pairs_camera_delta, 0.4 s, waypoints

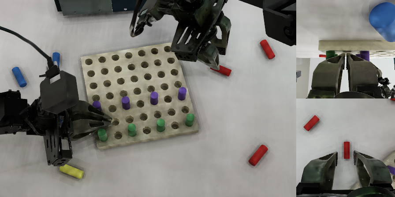R 129 -76 767, 41 56 72, -45 81 -38, 30. L -77 41 724, 82 9 57, -19 -89 42, 2. Camera 702, 0 -42 -91

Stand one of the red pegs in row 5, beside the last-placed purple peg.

R: position x=+1 y=+14 z=+20 rotation rx=-0.9 ry=+1.2 rz=-0.3 grip=-4 | L: position x=-3 y=+6 z=+7 rotation rx=-0.9 ry=-1.0 rz=+0.3 grip=-2
